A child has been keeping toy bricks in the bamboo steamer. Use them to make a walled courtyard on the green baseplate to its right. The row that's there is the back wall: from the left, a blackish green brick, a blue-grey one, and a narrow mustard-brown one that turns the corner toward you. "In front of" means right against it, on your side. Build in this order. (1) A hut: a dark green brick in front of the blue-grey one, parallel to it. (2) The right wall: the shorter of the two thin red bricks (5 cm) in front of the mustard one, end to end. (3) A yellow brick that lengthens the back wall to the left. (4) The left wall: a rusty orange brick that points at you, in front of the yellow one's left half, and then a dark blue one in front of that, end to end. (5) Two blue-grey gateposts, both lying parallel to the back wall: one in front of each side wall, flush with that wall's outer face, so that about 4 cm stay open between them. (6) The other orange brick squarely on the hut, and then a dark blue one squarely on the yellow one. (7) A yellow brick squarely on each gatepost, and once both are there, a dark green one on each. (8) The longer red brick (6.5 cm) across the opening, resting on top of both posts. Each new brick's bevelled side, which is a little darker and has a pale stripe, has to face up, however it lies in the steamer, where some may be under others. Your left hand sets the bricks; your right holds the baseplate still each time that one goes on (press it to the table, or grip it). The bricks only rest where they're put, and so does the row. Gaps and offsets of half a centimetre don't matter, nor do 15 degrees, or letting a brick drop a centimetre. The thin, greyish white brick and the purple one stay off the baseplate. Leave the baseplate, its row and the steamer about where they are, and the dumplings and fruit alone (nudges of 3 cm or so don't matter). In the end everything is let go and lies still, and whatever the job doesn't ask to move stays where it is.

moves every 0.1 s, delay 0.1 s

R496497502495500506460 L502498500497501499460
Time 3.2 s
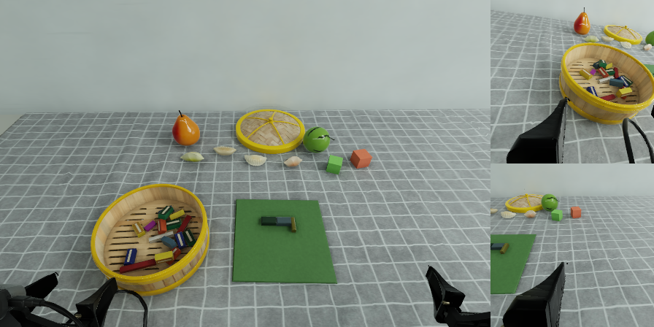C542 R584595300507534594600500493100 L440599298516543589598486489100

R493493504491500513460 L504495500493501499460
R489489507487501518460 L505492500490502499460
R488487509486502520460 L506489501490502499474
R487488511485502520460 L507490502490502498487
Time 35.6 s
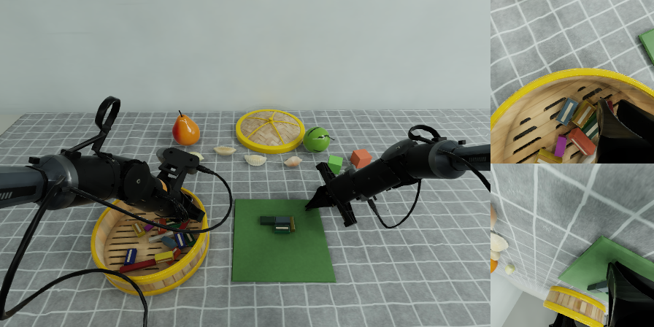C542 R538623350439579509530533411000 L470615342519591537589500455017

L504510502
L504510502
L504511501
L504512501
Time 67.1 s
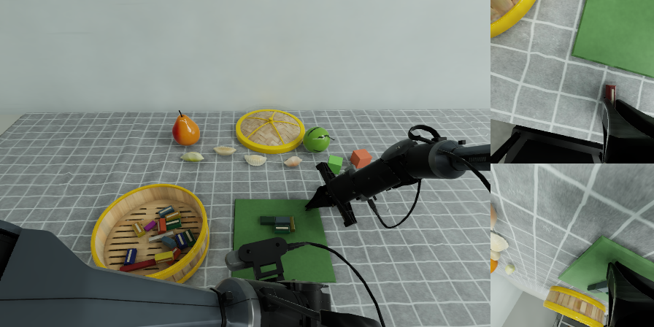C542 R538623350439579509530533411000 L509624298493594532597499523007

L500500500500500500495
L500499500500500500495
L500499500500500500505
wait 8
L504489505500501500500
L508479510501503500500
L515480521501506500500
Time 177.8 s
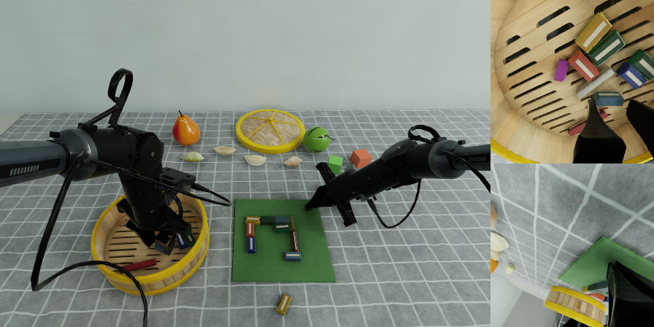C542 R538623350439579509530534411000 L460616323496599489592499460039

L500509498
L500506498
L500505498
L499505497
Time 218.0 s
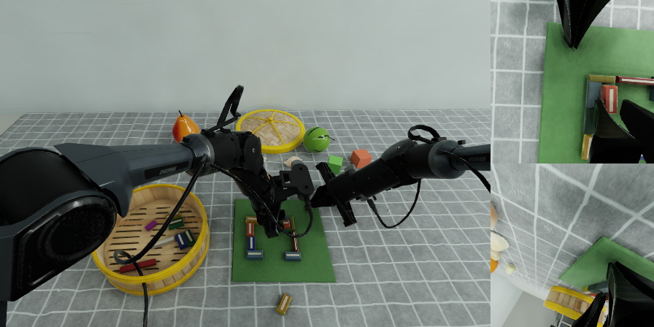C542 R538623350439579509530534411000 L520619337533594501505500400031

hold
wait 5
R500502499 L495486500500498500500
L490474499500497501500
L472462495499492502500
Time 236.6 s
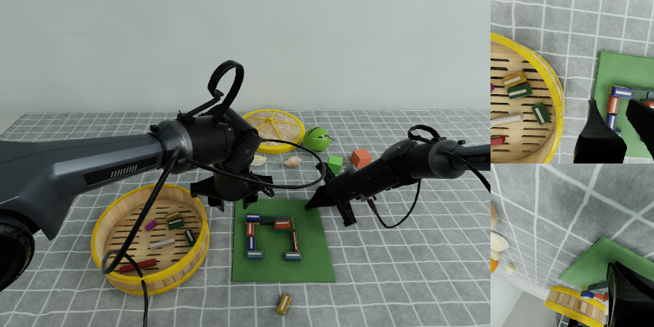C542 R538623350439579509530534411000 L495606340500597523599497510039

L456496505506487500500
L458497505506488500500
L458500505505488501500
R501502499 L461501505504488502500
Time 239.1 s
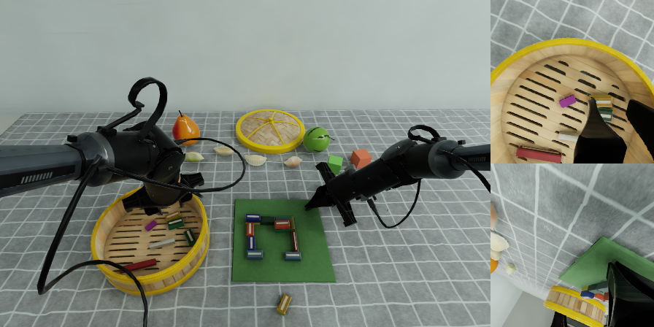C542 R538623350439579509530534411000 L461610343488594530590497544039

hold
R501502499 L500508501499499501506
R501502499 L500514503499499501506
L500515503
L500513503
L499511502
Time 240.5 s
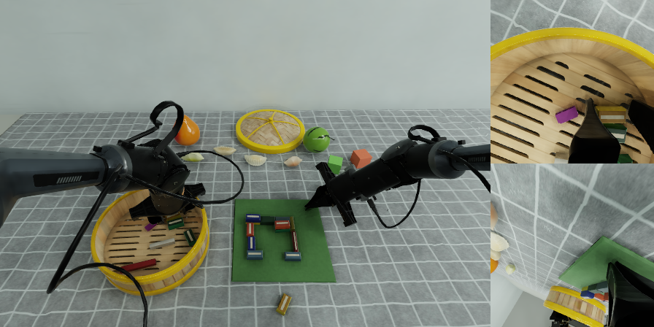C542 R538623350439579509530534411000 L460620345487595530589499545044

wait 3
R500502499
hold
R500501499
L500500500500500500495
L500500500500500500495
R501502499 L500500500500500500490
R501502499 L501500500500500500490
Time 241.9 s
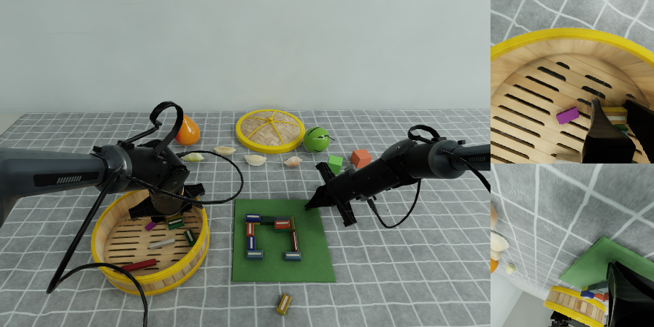C542 R538623350439579509530534411000 L460620345486595529589499545031

L500500500500500500495
L500500500500500500495
L500500500500500500505
R501502499
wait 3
R500502499
R500502499
R500502499 L503486498
R501502499 L506473497500502500500
L518457493501506499500
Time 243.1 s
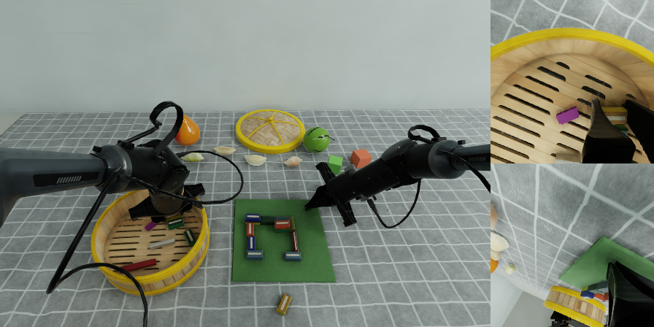C542 R538623350439579509530534411000 L460619344486595529589499545031

R501502499 L531446490502510499500
L541455487503511498500
L544469486502511498500
L544480485501510498500
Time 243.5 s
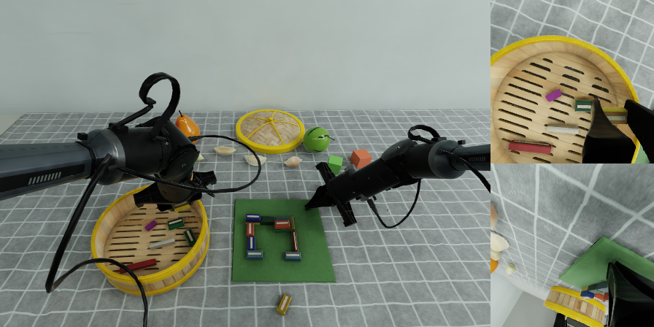C542 R538623350439579509530534411000 L469607342490594532593498537031

L544485485500509498500
L545488485500508498500
L545492485499507499500
L531496489498504499500
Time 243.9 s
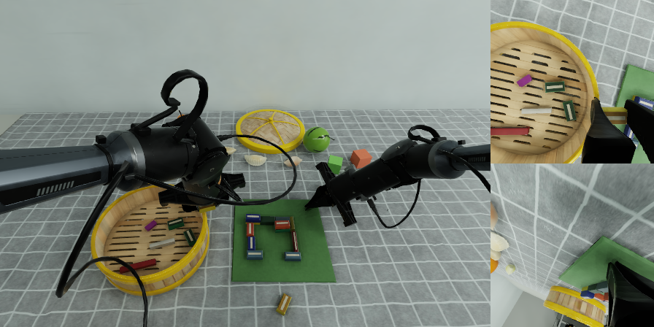C542 R538623350439579509530534411000 L484602338495594535596495526031

L530498488498505500500
L534499487498505500500
R500502499 L542500485498507500500
L531499489498505500500
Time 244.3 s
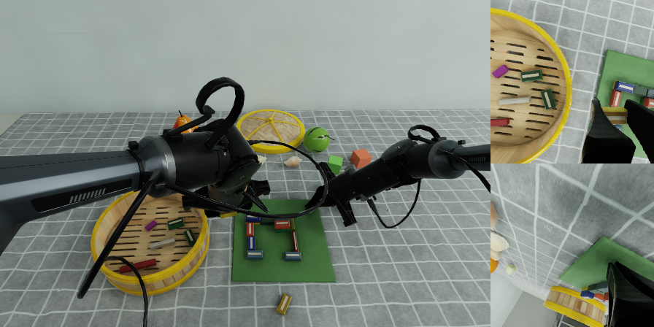C542 R538623350439579509530534411000 L494603334498594534598496519031

L530501488497505500500
L533503487497506501500
R501501499 L541505485496507501500
R501502499 L530503488497506501500
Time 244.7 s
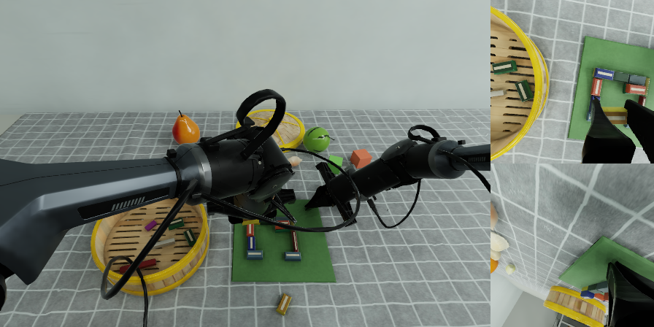C542 R538623350439579509530534411000 L505604331499595532599496513031

R501502499 L528508488497506501500
R501502499 L528512488497506502500
L531514488497507502500
R500502499 L527513488497506502500
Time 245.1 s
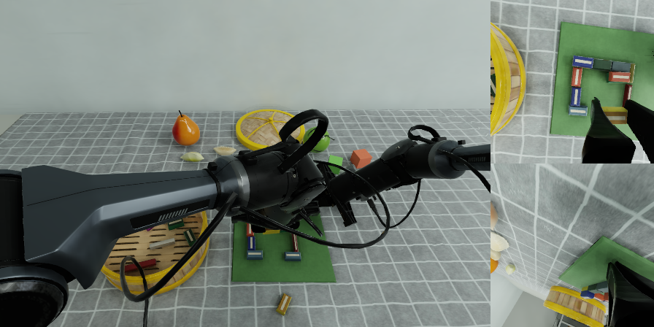C542 R538623350439579509530534411000 L515608328500596530600498507031

L521510490497505502500
L517508492497504501500
R501502499 L514507493498504501500
L512506493498503501500
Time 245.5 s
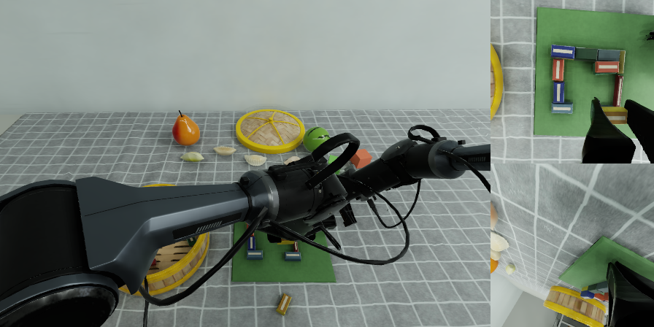C542 R538623350439579509530534411000 L521613326500596527600500503031

R501502499 L511504493499503501500
L510503494499503501500
L509503494499503500500
L509503495499503500500
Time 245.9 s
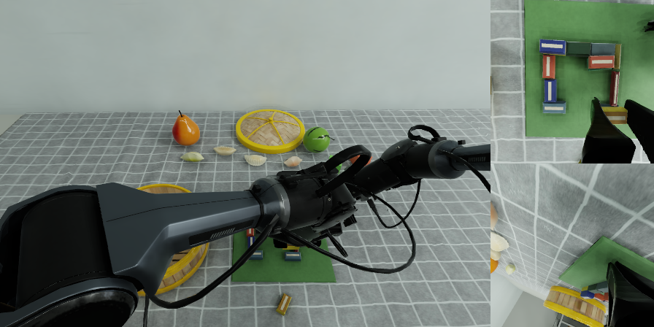C542 R538623350439579509530534411000 L523615325499596526600501501031

R500501499 L509502495
L507500496
R501502499 L506498496
R501502499 L505497497
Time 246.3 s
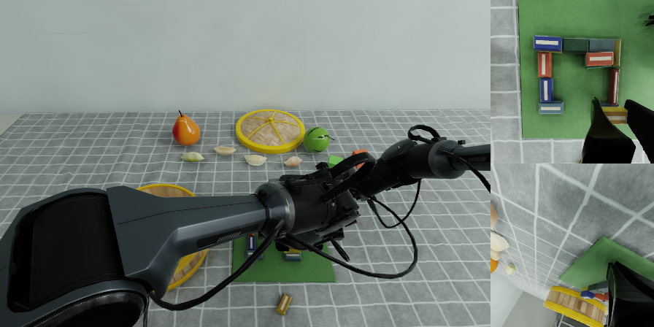C542 R538623350439579509530534411000 L524617324498597526600502499031

L505497497
R500502499 L505497497
L505497497
R501502499 L504497497
R501501499 L502498498
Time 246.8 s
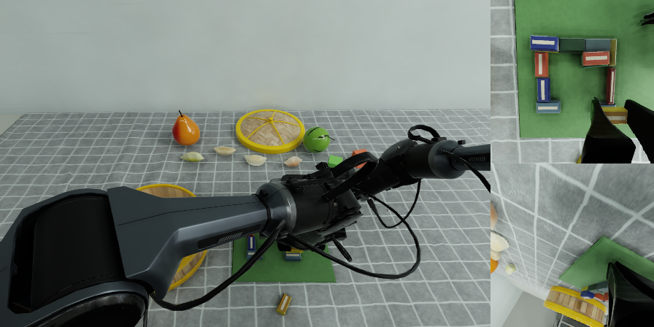C542 R538623350439579509530534411000 L525617324500597526600501499031

hold
hold
R500502499
R501502499 L498504500499500501500
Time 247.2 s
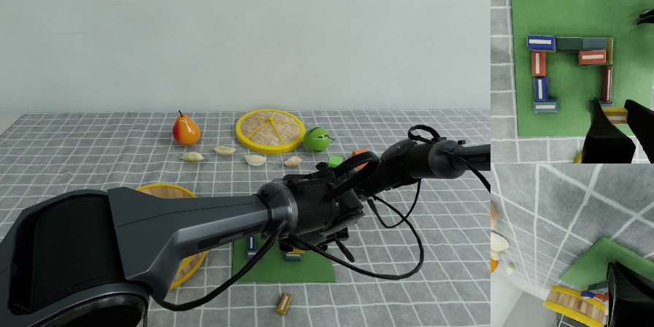C542 R538623350439579509530534411000 L526616323500597526600500498031

R501502499 L497506500498500502500
L496509501
L496507501
R500502499 L496507502
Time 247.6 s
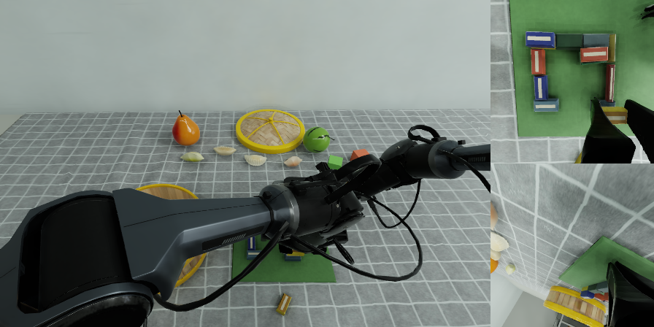C542 R538623350439579509530534411000 L526618323499597524600502497031

R500502499 L496509502
L495509502
L496509503
R501501499 L497508503
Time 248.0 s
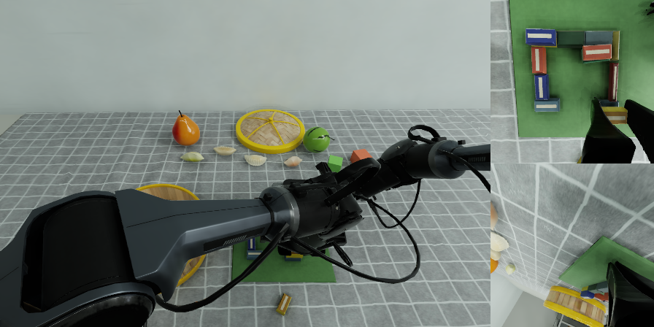C542 R538623350439579509530534411000 L525619322498597524600503497031

R501502499 L497506503
L497505503
R500502499 L497504504
R500502499 L497504504
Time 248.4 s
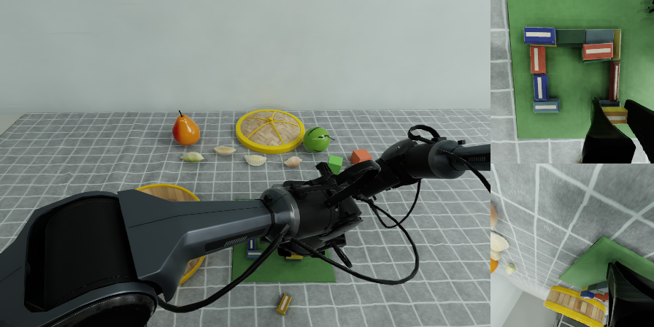C542 R538623350439579509530534411000 L525620322498597523600503497031

R501501499 L497504504
L498503503
R501502499 L498502502
R500502499
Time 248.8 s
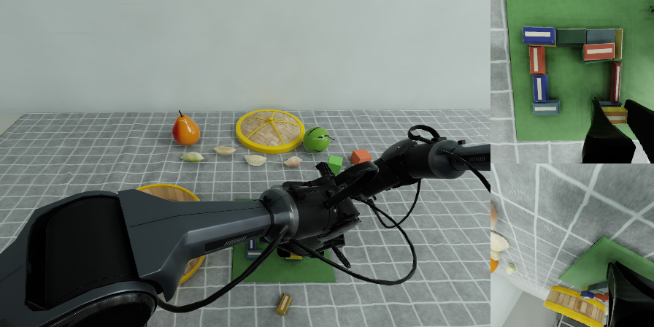C542 R538623350439579509530534411000 L525621323498597523600503497031

hold
R501502499
R501502499
hold
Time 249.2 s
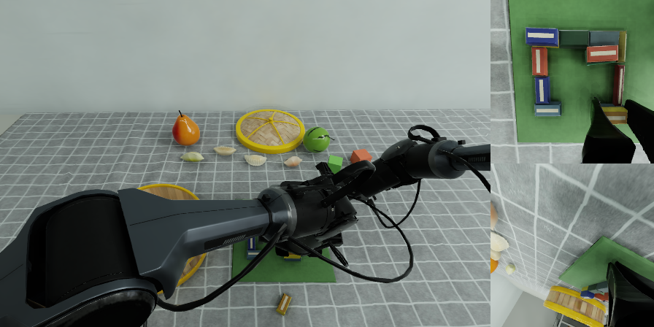C542 R538623350439579509530534411000 L524621323498597523600503498031

R500502499
R501502499 L500499500500500500514
R501501499 L500499500500500500507
hold
R500502499
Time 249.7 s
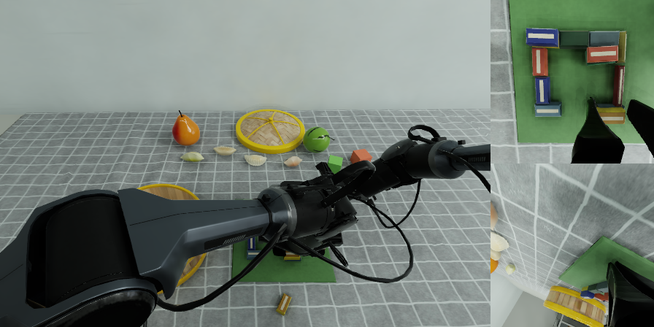C542 R538623350439579509530534411000 L524621323498597524600503498040

R500502499
R500502499
hold
R501502499
R501502499
R501502499 L500490496500502500500
L499480493499503500500
L497480482498510500500
L495482470497516500500
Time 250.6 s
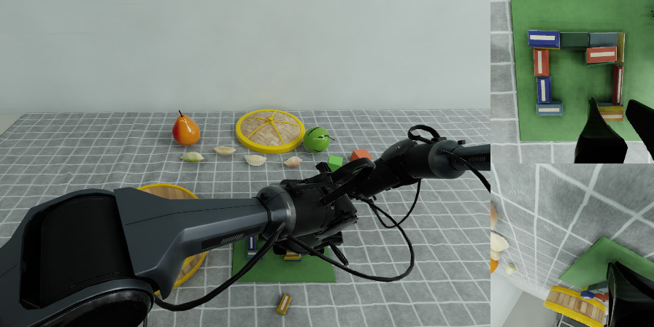C542 R538623350439579509530534411000 L524619323498597524600503496038

L494489461496521500500
R500501499 L494494458495522500500
L498496471497516499500
R501502499 L499496474497514498500
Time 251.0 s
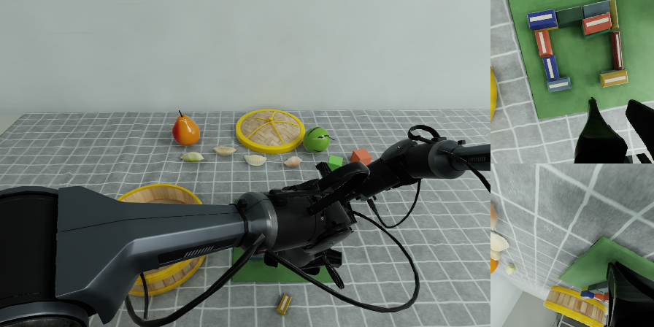C542 R538623350439579509530534411000 L521616312500598519597504477038

R501502499 L500495476498513497500
L499495475498514497500
L501496481498511497500
R500501499 L502496483498509498500
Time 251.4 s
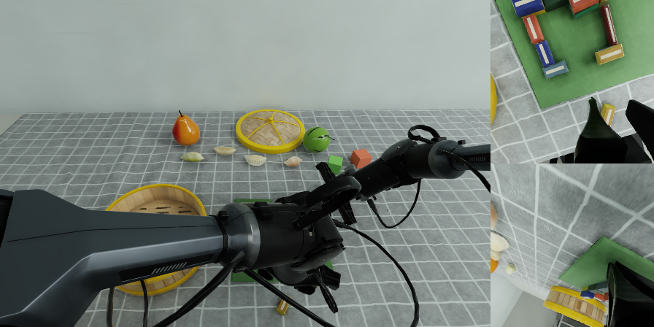C542 R538623350439579509530534411000 L519615306503599517593503464038

R500502499 L502497485499508498500
R501501499 L502497485499507498500
R501502499 L502498486499507498500
R501502499 L502497487499507498500
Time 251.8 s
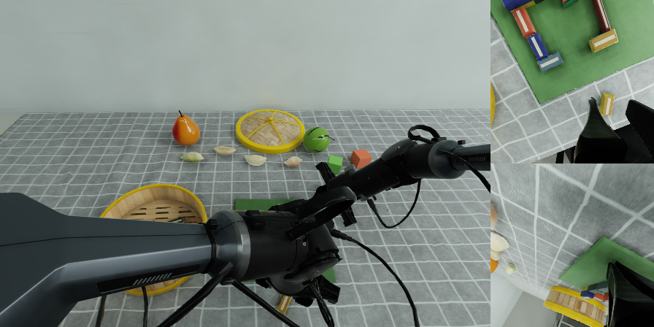C542 R538623350439579509530534411000 L518615302504599516590503457038

L502497487499507497500
R500502499 L502497486499506497500
R500502499 L503498489499505497500
L503498492499503498500
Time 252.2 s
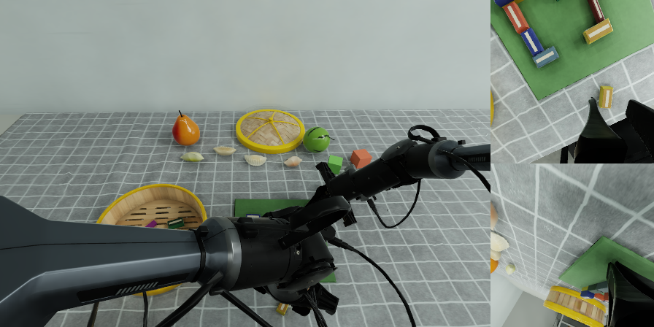C542 R538623350439579509530534411000 L518615299506599515588502452038

R501501499 L503497495
R501502499 L503497495
R501502499 L503497496
R501502499 L503497496
L503497496
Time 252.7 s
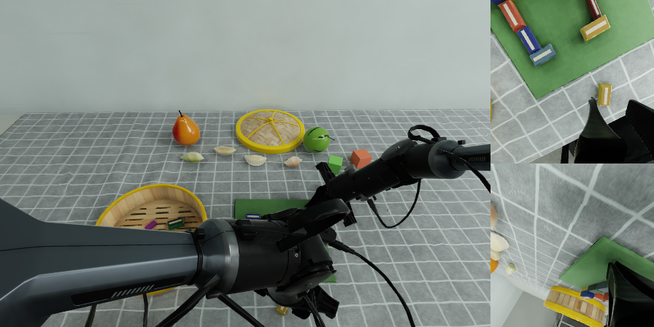C542 R538623350439579509530534411000 L518615299507599514587501451038

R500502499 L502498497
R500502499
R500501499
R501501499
